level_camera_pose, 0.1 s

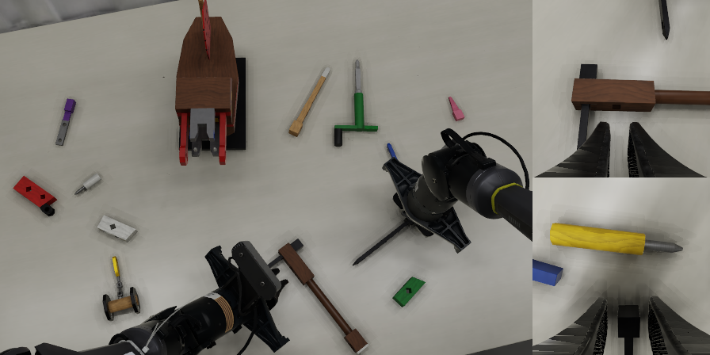R 233 889 249, 1 100 1, 60 0 -80, 27. L 13 871 145, 58 69 43, 60 0 -80, 13. Camera 904, 0 94 33, 100 0 0
R558722312501600501560500420027 L503718286558569543560500420013

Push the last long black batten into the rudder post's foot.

R558722312502600501560500420002
